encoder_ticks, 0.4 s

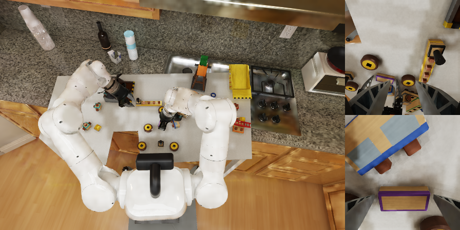R joints 51 -88 -69 -101 -66 -17 -32, 414 -12 36, 6 25 -97, -96 26 1, 86. L joints -46 -64 72 -70 92 3 72, 481 141 146, -2 -50 -87, 100 1 -3, 36. Camera -117 -39 1085, 48 -3 -88, -3 -100 2
2634,1050,1265,904,1292,1857,1679,86,1525,1317,2871,1250,3094,2077,2868,36

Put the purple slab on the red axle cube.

2636,1051,1266,899,1294,1860,1685,32,1525,1317,2871,1250,3094,2077,2868,37
